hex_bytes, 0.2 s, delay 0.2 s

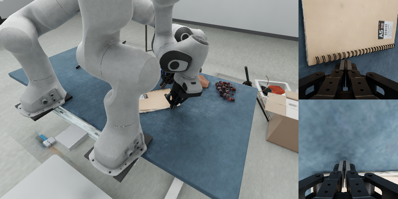R 119 513 571, -17 98 6, -94 -14 -32, 1. L 80 515 753, -59 76 -26, -76 -64 -15, 1. Camera 545, 0 64 77, 100 -1 0

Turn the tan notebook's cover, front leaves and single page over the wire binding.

7F97FD7FC800800800FFF7FC7FD804800800800FF1
